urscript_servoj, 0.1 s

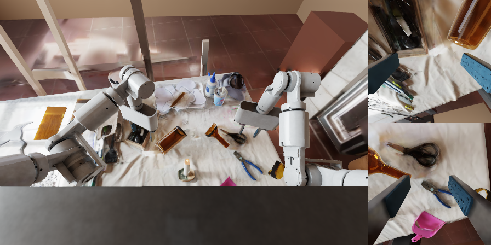R joints -66 98 94 -90 -9 114 12, 435 -278 128, 0 0 -100, -28 -96 0, 56. L joints -125 -106 134 -66 -17 108 -20, 434 189 128, -11 5 -99, -48 -88 1, 93. Torso joints 341. Base. Head 0 58. Camera 61 2 817, 53 0 -85, 0 -100 -1
servoj([-1.1433, 1.7025, 1.6463, -1.5695, -0.1646, 1.9843, 0.2027]) # right
rq_move(104) # right
servoj([-2.1812, -1.8497, 2.3420, -1.1579, -0.2957, 1.8936, -0.3430]) # left
rq_move(3) # left
set_torso([0.341])
set_base([0.000, 0.000, 0.0000])
set_head([0.0002, 1.0098])

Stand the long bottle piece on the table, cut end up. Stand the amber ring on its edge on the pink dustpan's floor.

rq_move(102) # right
rq_move(1) # left
set_base([-0.001, 0.000, -0.0193])
